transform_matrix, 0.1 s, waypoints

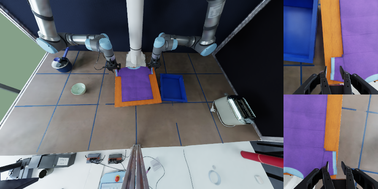R 275 -216 132, 0 0 -100, 15 -99 0, 49. L 252 185 130, 1 0 -100, -1 -100 0, 50. Camera 861 -1 815, -41 7 -91, 5 100 5
right matrix: 0.988 0.153 -0.002 0.275 0.153 -0.988 -0.004 -0.216 -0.003 0.004 -1.000 0.132; gripper: 0.049
left matrix: 1.000 -0.010 0.007 0.252 -0.010 -1.000 0.001 0.185 0.007 -0.001 -1.000 0.130; gripper: 0.050

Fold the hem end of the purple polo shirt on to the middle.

right matrix: 0.988 0.157 -0.005 0.276 0.157 -0.988 -0.002 -0.214 -0.005 0.001 -1.000 0.124; gripper: 0.050
left matrix: 1.000 -0.012 0.000 0.252 -0.012 -1.000 0.005 0.185 0.000 -0.005 -1.000 0.123
